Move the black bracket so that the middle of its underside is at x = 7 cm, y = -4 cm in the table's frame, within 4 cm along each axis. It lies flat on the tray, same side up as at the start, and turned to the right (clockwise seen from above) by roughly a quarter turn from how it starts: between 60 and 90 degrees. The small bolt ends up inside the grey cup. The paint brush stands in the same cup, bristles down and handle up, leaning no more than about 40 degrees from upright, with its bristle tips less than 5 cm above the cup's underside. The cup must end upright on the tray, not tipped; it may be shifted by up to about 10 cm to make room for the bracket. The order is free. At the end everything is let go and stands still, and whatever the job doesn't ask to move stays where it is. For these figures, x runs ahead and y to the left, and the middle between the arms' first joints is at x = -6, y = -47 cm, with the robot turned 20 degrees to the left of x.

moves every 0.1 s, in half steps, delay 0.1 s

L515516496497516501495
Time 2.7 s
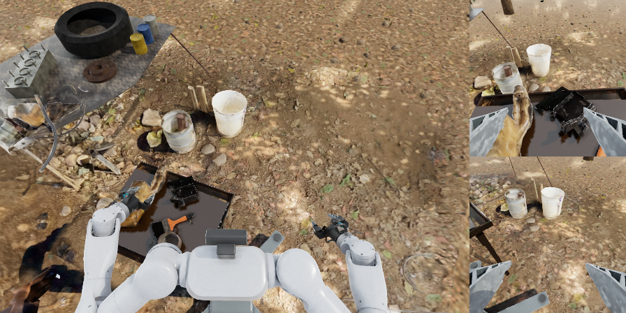C558 R597772338473560575594499534082e592703222 L397769369531556577592503460082e391729244

L529532489495532502495
L531544485491538505491
L531544485491538505494
L532544486491538505491
L532542487493538506494
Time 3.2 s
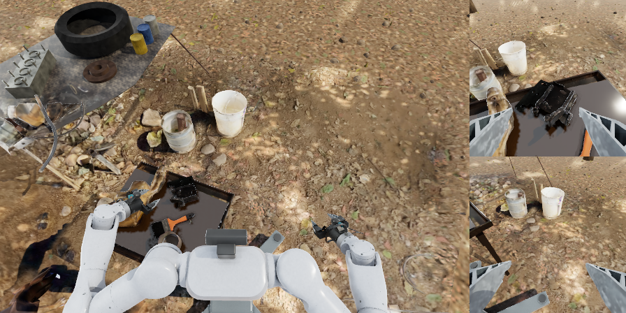C558 R597772338473560575594499534082e592703222 L404776366548559564579503438073e386724249

L532542487493540506491
L532542487493540506494
L532542487495538507491
L532540486495538507494
L531540485495540507491
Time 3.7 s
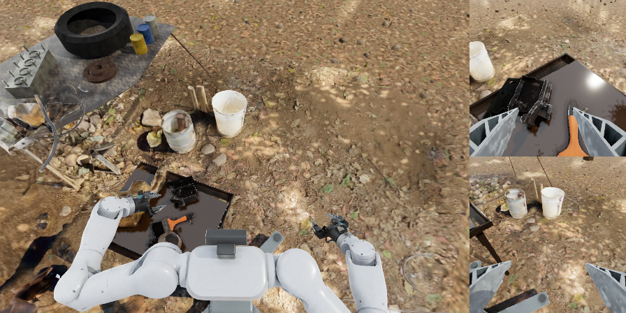C558 R597772338473560575594499534082e592703222 L414787362565565539549503413058e379718265

L530538487496540509494
L528538490496538509491
L535534495499538506494
L538532499501538503491
L538532497500538504494
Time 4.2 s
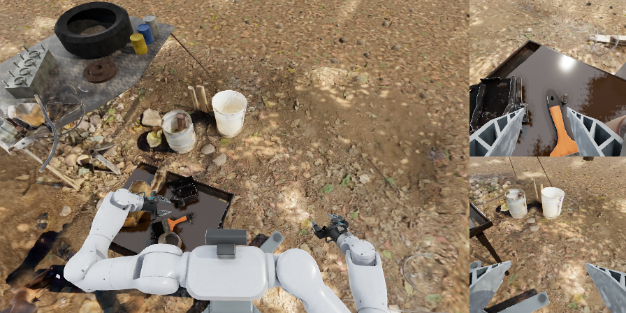C558 R597772338473560575594499534082e592703222 L421797357569571512515501401045e380722278

L538534497500536504491
L540536493500538504494
L538538493500538504491e522524551
L540536493502538505494e519514552
L521522496500522504500
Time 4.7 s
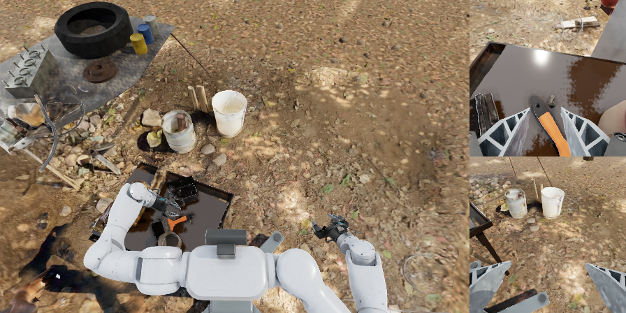C558 R597772338473560575594499534082e592703222 L430807355565575488481501402031e386732289

L521518496501520503500
L518524493500524504500
L527524492501524503500e512500533
L517512496501514503500e500486526
L506510496500512504500
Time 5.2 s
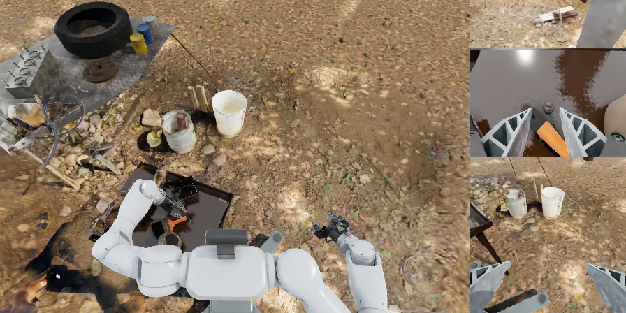C558 R597772338473560575594499534082e592703222 L435812353559577477463501407030e389734296

L506512496501512503500
L512514497500512500500
L511512496499510502500e502488520
L510510498501510503500e498482521
L502508496501510503500
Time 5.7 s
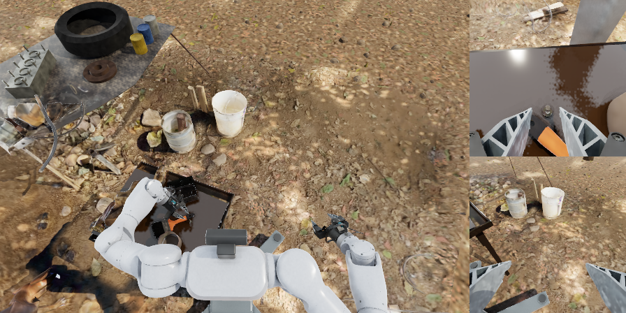C558 R597772338473560575594499534082e592703222 L437815352556578472454500411030e390734300

L505508498501510503500
L506508496499508502500
L505504498
Le497490507
Le495488507
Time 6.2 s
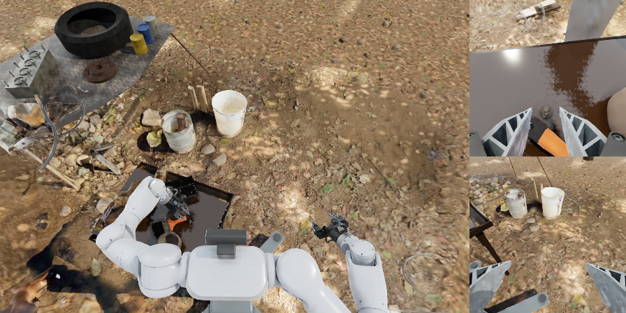C558 R597772338473560575594499534082e592703222 L438817352553579469449500414030e391733303

hold
hold
hold
hold
hold
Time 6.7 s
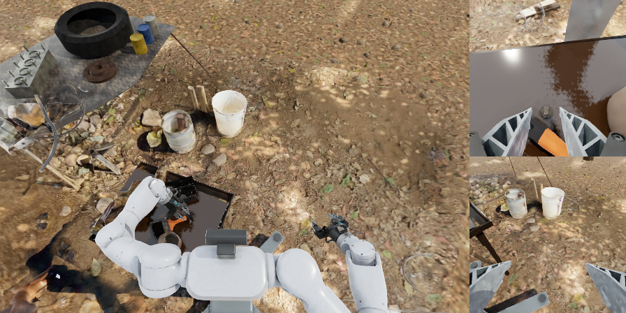C558 R597772338473560575594499534082e592703222 L438817352553579468449500414030e391732304

hold
hold
L505518498
L509536495
L516544489500500500495
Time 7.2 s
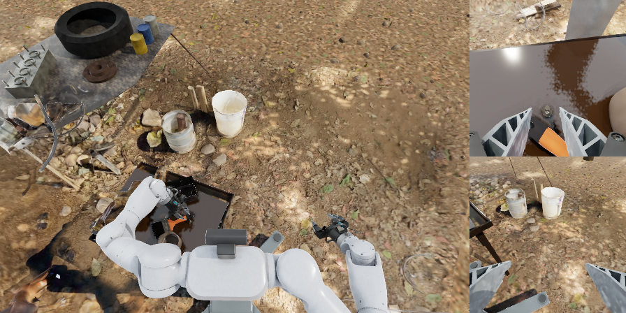C558 R597772338473560575594499534082e592703222 L438819352553579469449500414030e391732304

L519542486498500499495
L516532487
L513524490e505500509
L507514494500500500475e499494508
L501504498499502502475
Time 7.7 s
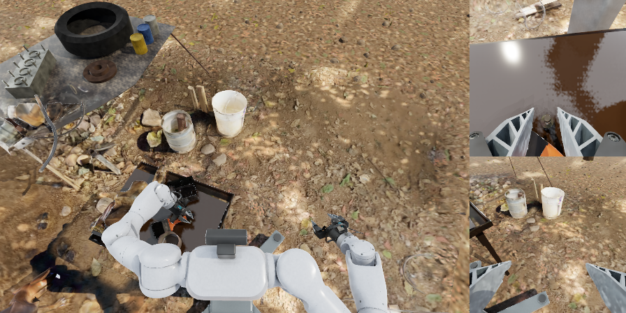C558 R597772338473560575594499534082e592703222 L442827350553579469449500414019e394735305

L498500499500500500488
L500500500500500500495
L501500498500500500495
L501500498500500500495
L499462497504498506495
L497424497506494511495
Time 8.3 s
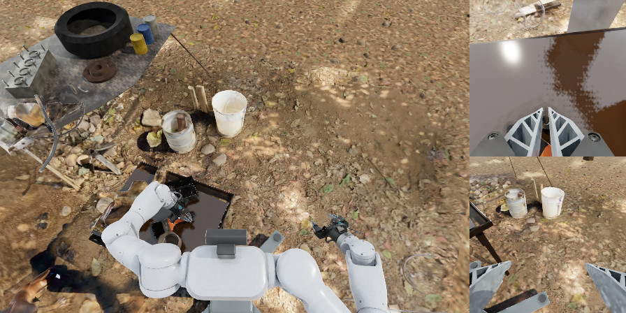C558 R597772338473560575594499534082e592703222 L442826349552579469449499414006e392733304

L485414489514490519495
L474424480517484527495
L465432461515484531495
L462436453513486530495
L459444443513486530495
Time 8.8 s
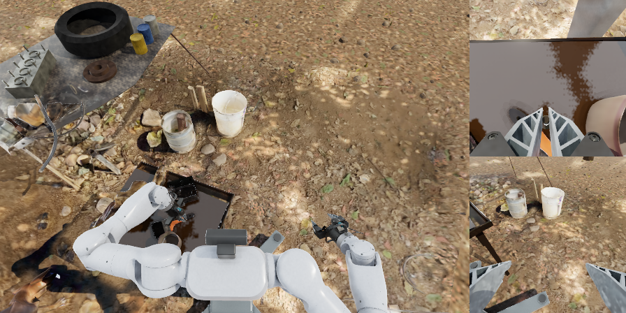C558 R597772338473560575594499534082e592703222 L436808344537591484461500408003e380717293

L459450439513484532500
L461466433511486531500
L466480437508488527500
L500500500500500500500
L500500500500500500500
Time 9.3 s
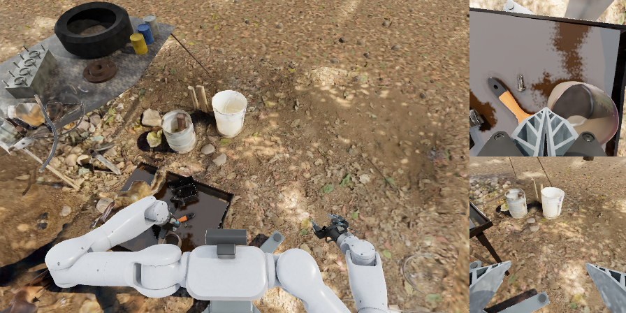C558 R597772338473560575594499534082e592703222 L427799332515599496473500404000e375700281

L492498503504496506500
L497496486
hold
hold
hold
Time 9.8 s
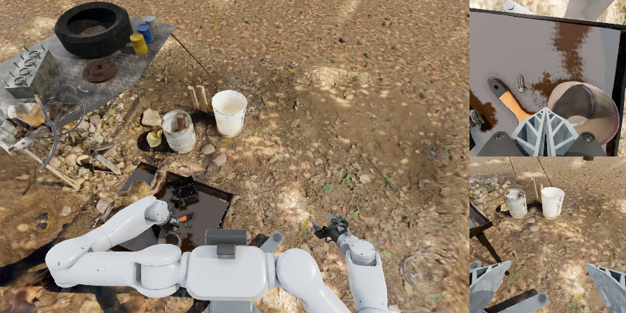C558 R597772338473560575594499534082e592703222 L428799332515599496473500404000e375701281

hold
L517518516504496515514
L536534533509492530511
L549522523504498515508
L543530521504500511511
L526548531507496520511
L542556529503496519507
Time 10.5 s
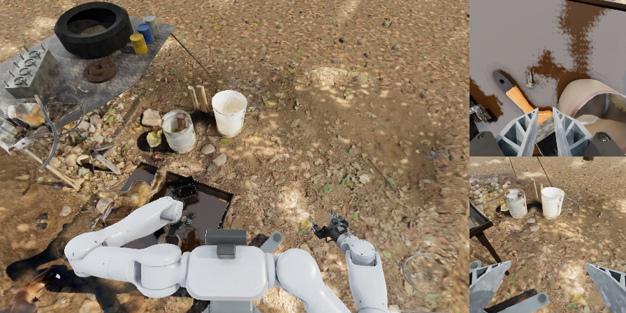C558 R597772338473560575594499534082e592703222 L431805337497600501477501403015e378714289

L534540523502498512500
L521536516502500510506
L510536511503498512506
L512536507502498512500
L510528507500498509500
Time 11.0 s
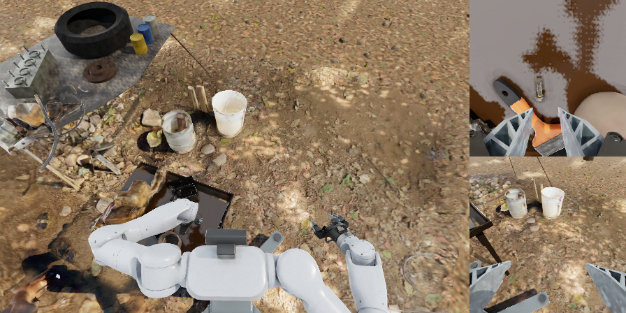C558 R597772338473560575594499534082e592703222 L437817342482598504480500402027e387728300

L508522508499498506500
L506518507500500504500
L506516507502500505500
L505512504
L505510504501500503500
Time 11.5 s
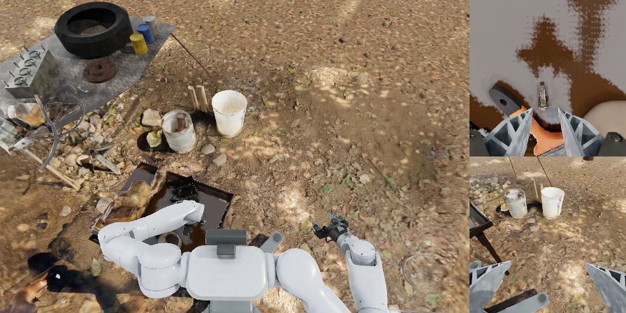C558 R597772338473560575594499534082e592703222 L438822343477597504481500402028e391732303

L502510505501498503500
L505512504501498503500
L505508504e509500515
L504504502e505496513
L500500504
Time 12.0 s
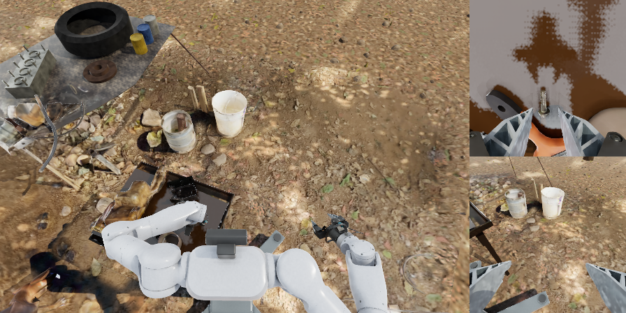C558 R597772338473560575594499534082e592703222 L438825344475597504482500402028e393733305

hold
hold
L500504504
L498508504499500502500
L498510504
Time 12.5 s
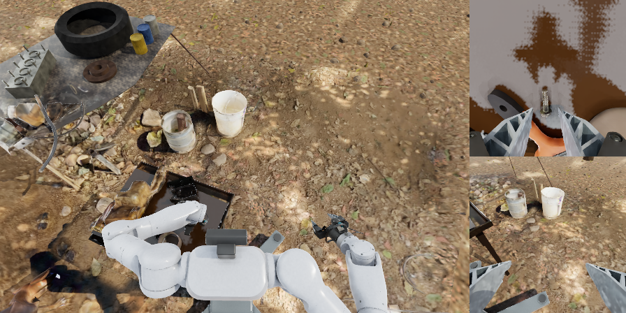C558 R597772338473560575594499534082e592703222 L438825344475597505482500402028e393733306

L498512504
L499512502
L500512500
L502512501500502500495
L502512501500500500495
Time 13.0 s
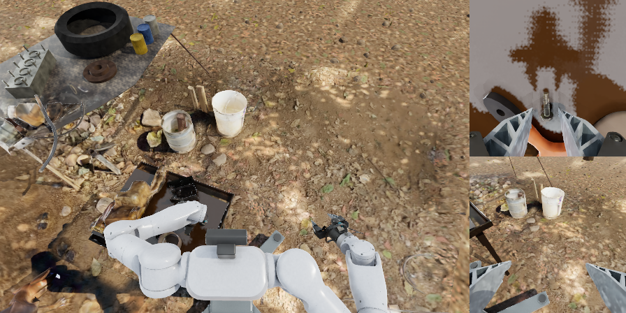C558 R597772338473560575594499534082e592703222 L437828345474596504482500402028e394734306

L500512500
L500508500
L502508501
L502510501
L500508500
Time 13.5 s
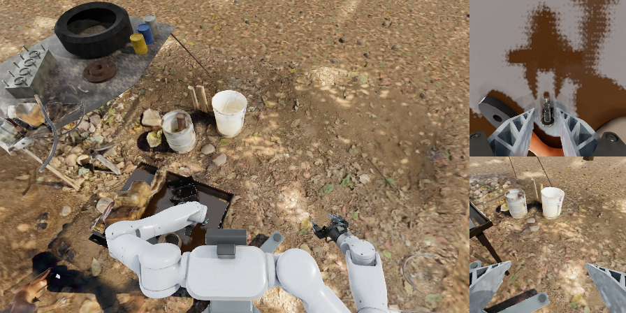C558 R597772338473560575594499534082e592703222 L437830345473596505482500402023e395736306

L502504501
L504504502
L504506502
L502506501
L502506501
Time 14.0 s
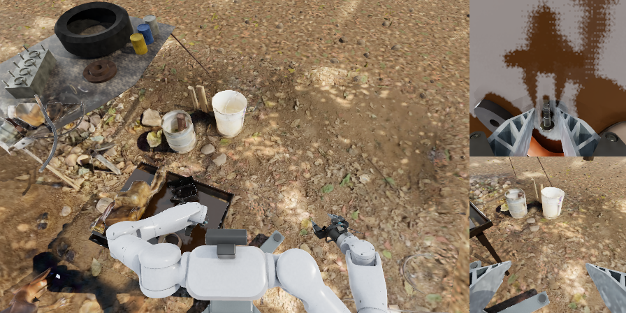C558 R597772338473560575594499534082e592703222 L437832345473596504482500402023e395736306

L502506501
L502506501
L503508499
L500500500
hold
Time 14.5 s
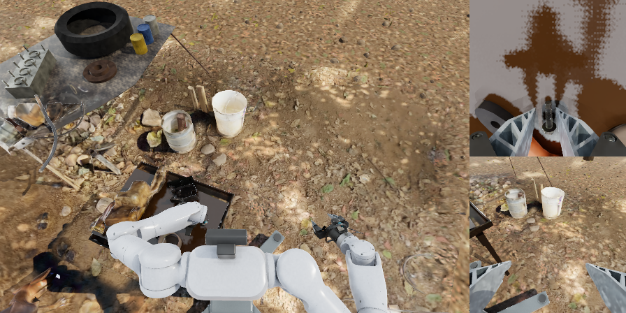C558 R597772338473560575594499534082e592703222 L437832345474596505482500402022e395737306

L500498500
hold
L500500500500500500478
L501500498500500500478
L501500498500500500490
L500500500500500500495
L500500500500500500495
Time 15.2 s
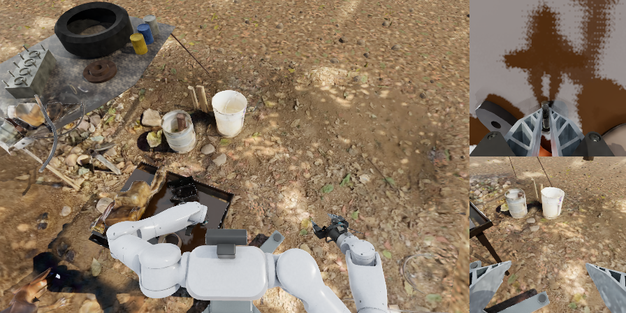C558 R597772338473560575594499534082e592703222 L437832345474596505482500402006e395736306

L500500500500500500495
L500480500
L500460500
L500468504
L500488504
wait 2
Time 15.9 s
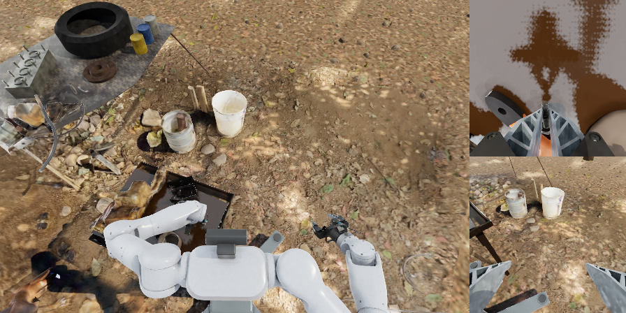C558 R597772338473560575594499534082e592703222 L437827345474596504482500402006e393733305

hold
L492452492499500493495
L487406486497500486495
L471388477500500480495
L462394462499500478495
L454426450499500482495
L455456448501500487495
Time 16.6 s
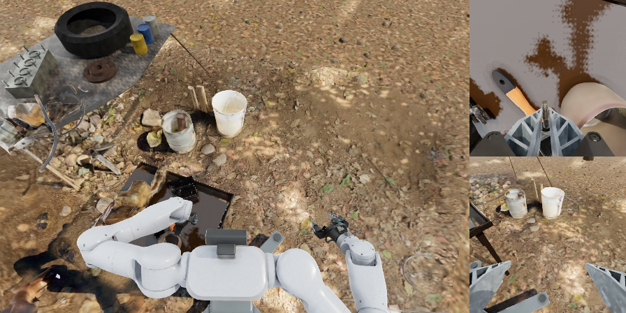C558 R597772338473560575594499534082e592703222 L433806338489599502482500402006e381718295

L460472441498500490495
L468480458498500495495
L471490466499500497495
L478496466500500496495
L476498466
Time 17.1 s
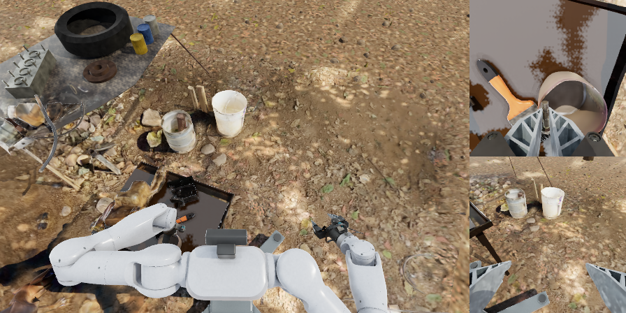C558 R597772338473560575594499534082e592703222 L425801327496600502482501402006e375702282

L480500472497500497495
L486500477
L486500481
L492500483
L493500486
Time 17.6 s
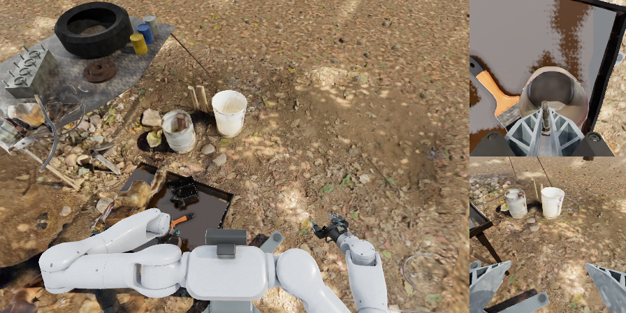C558 R597772338473560575594499534082e592703222 L421800322498600501482500402006e375694277

L495500487
L494500489499500497495
L494500489
L493500491
L499502493
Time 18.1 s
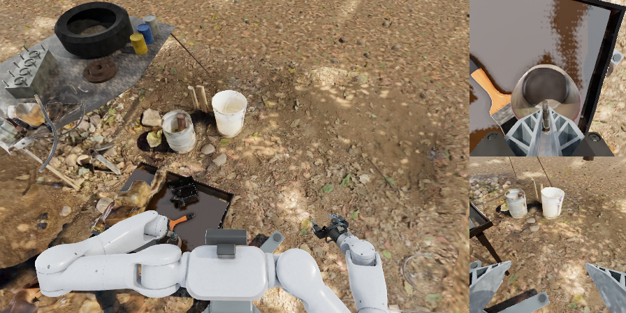C558 R597772338473560575594499534082e592703222 L419800319499600501482500402006e375691275

L502502496
hold
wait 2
L501530503
L500560504
L502548501
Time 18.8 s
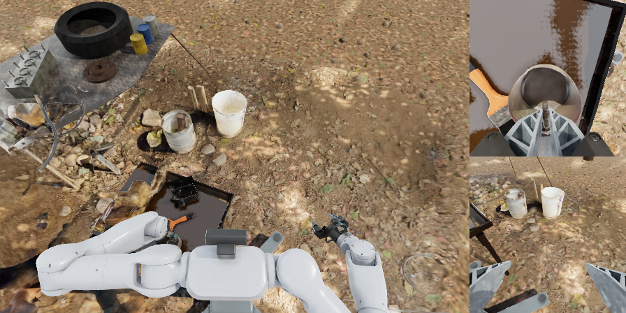C558 R597772338473560575594499534082e592703222 L419804319499600501481501402006e375692276

L501550498
L499564502
L499548497
L502534496
L499536502
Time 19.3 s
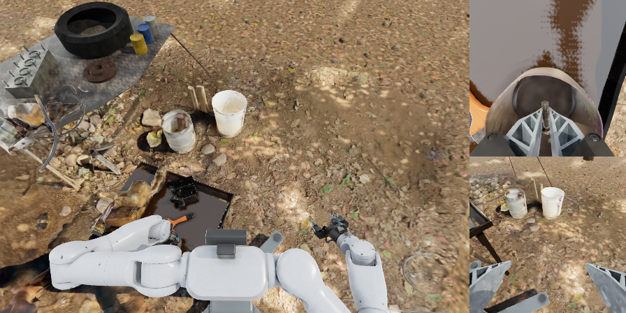C558 R597772338473560575594499534082e592703222 L419816319500600500482500402006e375702280

L501534498
L501526498
L500512500500500500514
L497504501500500500511
L499500502500500500508
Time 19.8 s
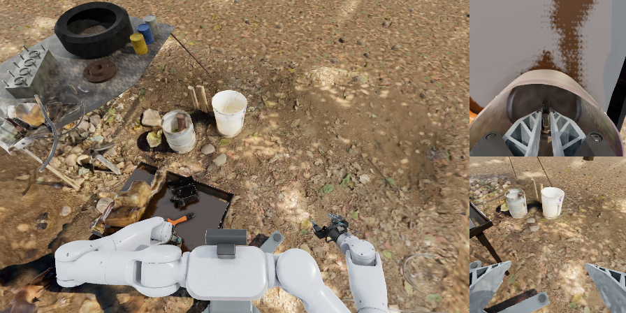C558 R597772338473560575594499534082e592703222 L419822319500600500482500402012e376706282

hold
hold
hold
L499454502
L500408500
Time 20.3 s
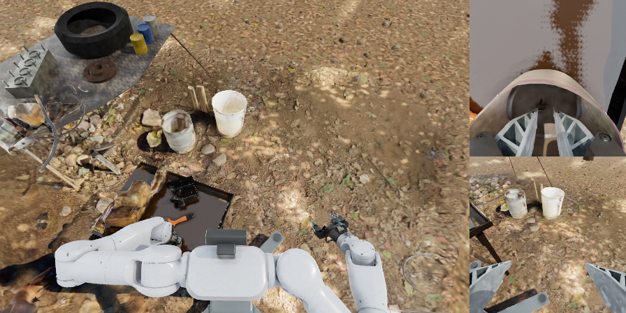C558 R597772338473560575594499534082e592703222 L419822319500600500482500402017e376706282

L498398514503492503504
L499412523504484506500
L505444548503478508511
L509468569503474508509
L514482569504478506505
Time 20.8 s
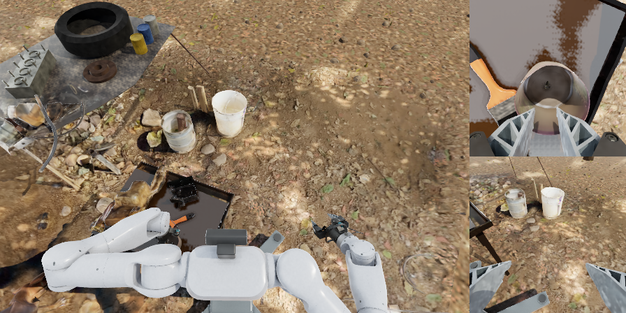C558 R597772338473560575594499534082e592703222 L419802324495600499495498400026e375698279

L511494570504478506509
L507506575502478505509
L508510582502476505506
L506506553503486503500e516552529
L507526538501486503509e518554523
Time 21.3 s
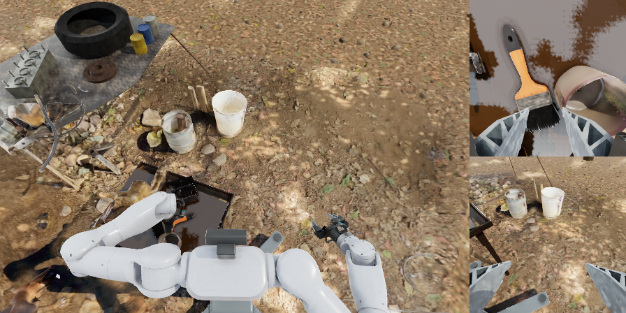C558 R597772338473560575594499534082e592703222 L420802340489599498514500401037e378711289

L504554530498478506508
L506560535498476506505
L506538522498486504500
L507532514498490504500
L509534508498490504500
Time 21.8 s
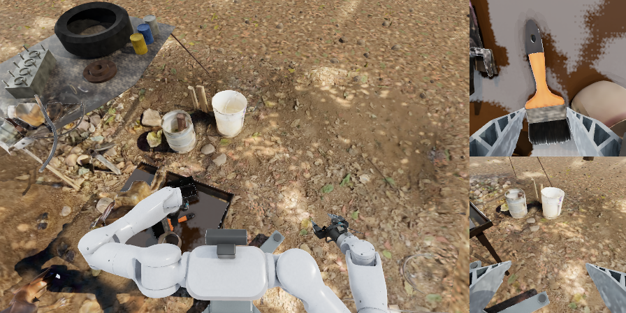C558 R597772338473560575594499534082e592703222 L421812348484599496528501404045e383724295

L518538503498488499500
L514530502498488499500
L510522502497490501500
L510520502498492499500
L507516503
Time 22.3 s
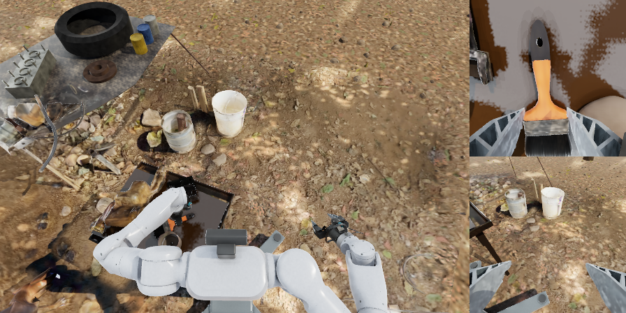C558 R597772338473560575594499534082e592703222 L423819349483598493536500407045e390737293

L503512503500496500500
L503510503499496502500
L505510504499496502500
L506512502500496500500
L504508502
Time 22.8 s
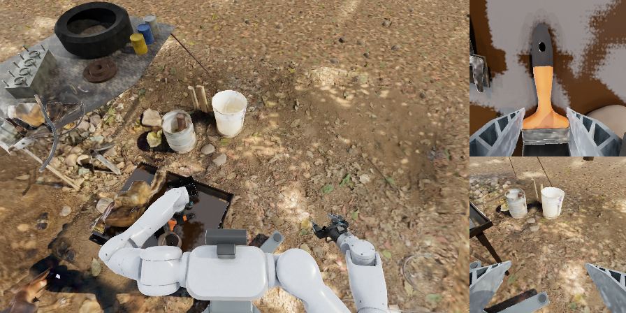C558 R597772338473560575594499534082e592703222 L424822350482598492539500408045e393741293

hold
hold
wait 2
L499504502500496500500
L499510502
L500512500501496498500
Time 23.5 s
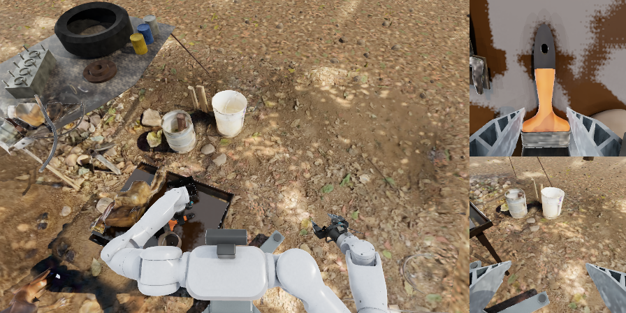C558 R597772338473560575594499534082e592703222 L424823351482598492541500409045e394742293

L500512500501496498495
L501512498501498498495
L501512498
L501512498
L500512500e498494506
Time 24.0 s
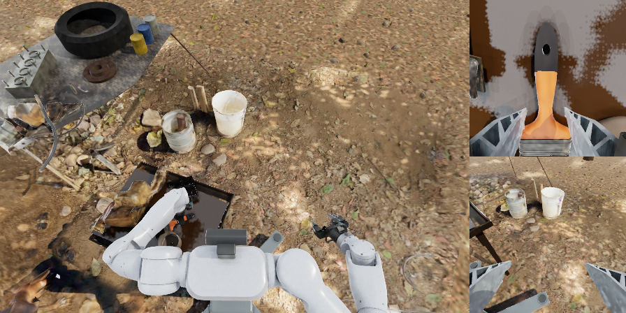C558 R597772338473560575594499534082e592703222 L423826351483598493543501410041e395744292

L500512500e495492507
L496510500500500500495
L496510498
L499512497
L501512498
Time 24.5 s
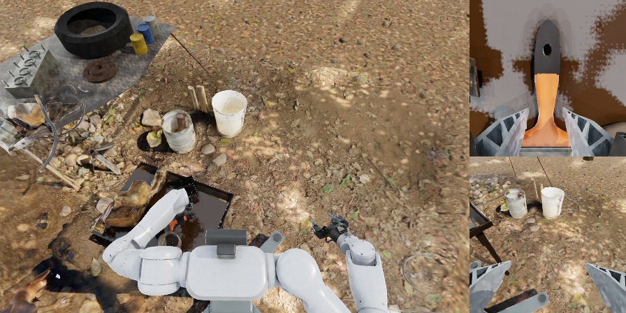C558 R597772338473560575594499534082e592703222 L423829351484598493543501410037e395744292

L501512498
L501508498
L503506499
L502506501
L502506501e499496508
